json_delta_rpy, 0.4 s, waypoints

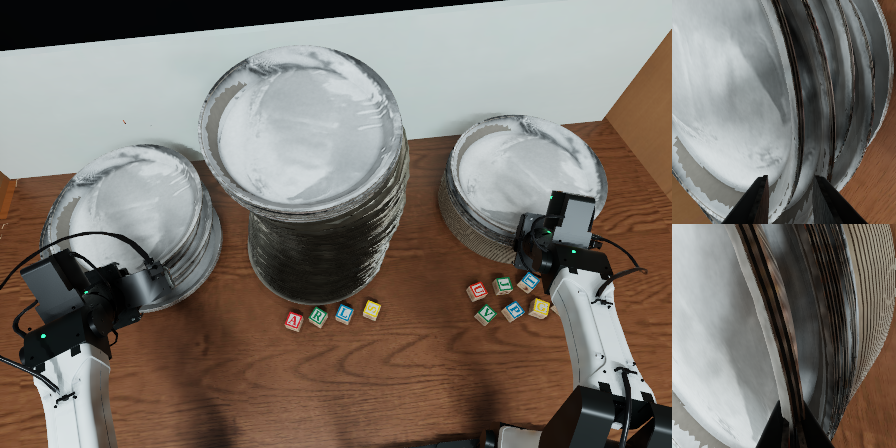R 378 -379 166, 59 -19 -79, -75 24 -62, 4. L 345 370 217, 62 10 -78, -75 -24 -62, 22. Camera 54 11 912, 46 -3 -89, -10 -99 -2

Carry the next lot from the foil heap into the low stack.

{"right": {"position": {"x": 1.5, "y": 0.5, "z": -3.7}, "rotation": {"roll": -0.4, "pitch": -0.3, "yaw": 0.0}, "grip": 0.21}, "left": {"position": {"x": 18.9, "y": 2.0, "z": -25.8}, "rotation": {"roll": 0.4, "pitch": 0.2, "yaw": -0.4}, "grip": 0.23}}
